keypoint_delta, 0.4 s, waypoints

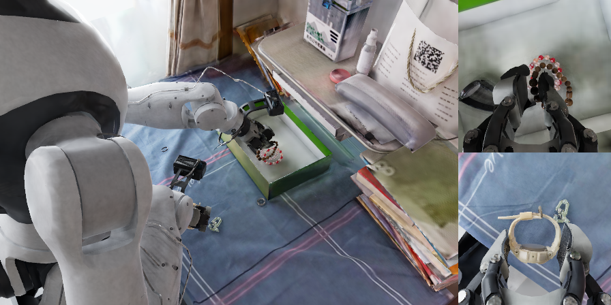R -79 851 521, 15 85 50, 95 0 -30, 63. L 117 869 769, 67 72 18, 25 0 -97, 10. Camera 920, 1 77 64, 100 -1 0

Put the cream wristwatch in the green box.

R499487495540498490462498514 L504502501492505508497506488
